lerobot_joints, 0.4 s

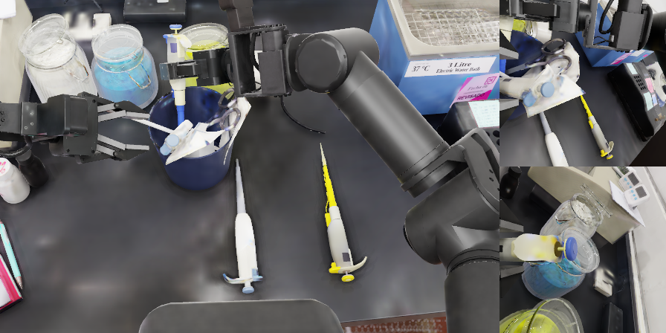R joints -74 -13 56 -62 -91 51 -4, 616 105 166, 37 77 -52, 61 -62 -50, 35. L joints -100 75 -102 -115 42 2 -38, 462 148 204, 30 -78 -54, -88 0 -48, 41. Camera 6 -1 864, 52 -2 -86, -1 -100 2
{"right_j1.pos": -73.7, "right_j2.pos": -13.3, "right_j3.pos": 56.0, "right_j4.pos": -61.9, "right_j5.pos": -91.4, "right_j6.pos": 51.1, "right_j7.pos": -3.6, "right_grip.pos": 33, "left_j1.pos": -100.0, "left_j2.pos": 75.0, "left_j3.pos": -102.1, "left_j4.pos": -114.9, "left_j5.pos": 42.0, "left_j6.pos": 1.6, "left_j7.pos": -38.1, "left_grip.pos": 38}

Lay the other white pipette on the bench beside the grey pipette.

{"right_j1.pos": -73.7, "right_j2.pos": -13.5, "right_j3.pos": 56.0, "right_j4.pos": -62.0, "right_j5.pos": -91.5, "right_j6.pos": 51.1, "right_j7.pos": -3.6, "right_grip.pos": 0, "left_j1.pos": -102.0, "left_j2.pos": 66.0, "left_j3.pos": -101.3, "left_j4.pos": -103.5, "left_j5.pos": 35.4, "left_j6.pos": -6.4, "left_j7.pos": -52.7, "left_grip.pos": 39}
